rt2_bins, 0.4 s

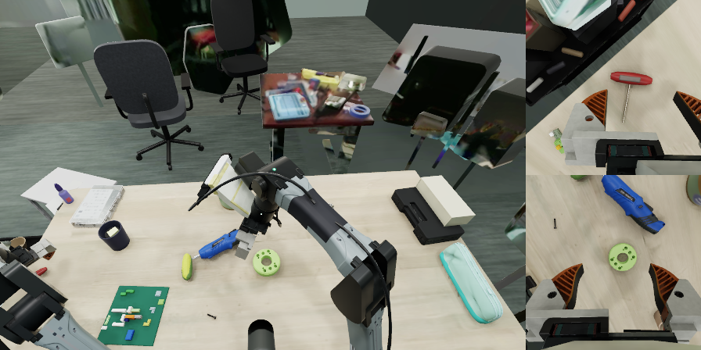R 321 8 211, 9 26 -96, 94 -35 0, 108. L 315 697 69, 22 23 -95, 75 -66 1, 108. Camera -69 -7 831, 70 -3 -71, -6 -100 -1

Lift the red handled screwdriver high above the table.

0 128 128 128 128 128 128 0 134 145 109 128 129 114 1
